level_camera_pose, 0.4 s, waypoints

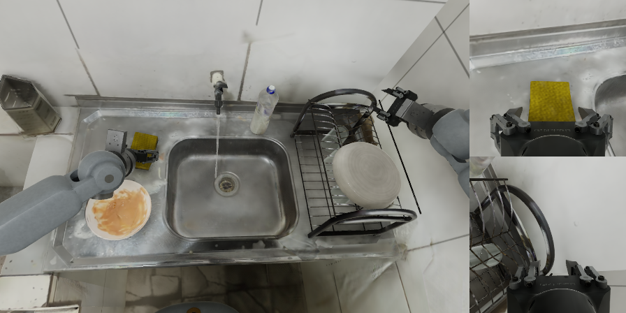R 484 591 526, -2 60 80, 34 -75 57, 44. L -196 842 458, 9 76 65, 99 0 -13, 95. Camera 864, 11 88 47, 99 -12 0
R621648381498560580534425557044 L451711365509576565599500487095

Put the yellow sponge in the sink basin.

R621648381498560580534425557043 L451714365509576564599500487055
